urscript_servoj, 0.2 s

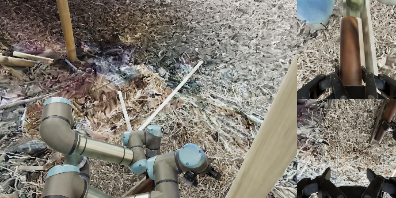R joints 44 -128 110 -96 -70 -41, 373 -260 413, 50 -1 -86, 0 100 -1, 88. L joints 51 -91 127 -119 -115 -27, 308 -18 92, -35 -26 -90, 10 95 -31, 53. Camera -211 -458 1352, 54 48 -69, 66 -75 0
servoj([0.7704, -2.2324, 1.9231, -1.6690, -1.2170, -0.7185]) # right
rq_move(0) # right
servoj([0.8947, -1.5935, 2.2122, -2.0713, -2.0112, -0.4718]) # left
rq_move(100) # left

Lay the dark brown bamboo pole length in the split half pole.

servoj([0.8974, -1.5856, 2.2178, -2.0820, -2.0182, -0.4683]) # left
rq_move(218) # left
